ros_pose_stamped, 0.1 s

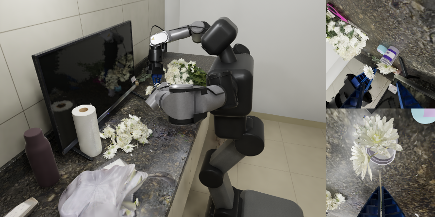R 430 -117 115, -13 39 -91, -59 -77 -24, 1. L 340 47 135, 28 -82 -50, 59 56 -59, 44. Camera -63 1102 720, 30 -81 -50, -94 -34 0
right_pose: {position: {x: 0.4299, y: -0.1173, z: 0.1147}, orientation: {x: -0.932, y: 0.296, z: 0.122, w: 0.168}}
right_gripper: {position: 0.0014}
left_pose: {position: {x: 0.3400, y: 0.0469, z: 0.1348}, orientation: {x: 0.216, y: 0.839, z: -0.419, w: 0.272}}
left_gripper: {position: 0.0439}

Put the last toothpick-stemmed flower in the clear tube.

right_pose: {position: {x: 0.4320, y: -0.1199, z: 0.1135}, orientation: {x: -0.926, y: 0.314, z: 0.126, w: 0.165}}
right_gripper: {position: 0.0001}
left_gripper: {position: 0.0450}
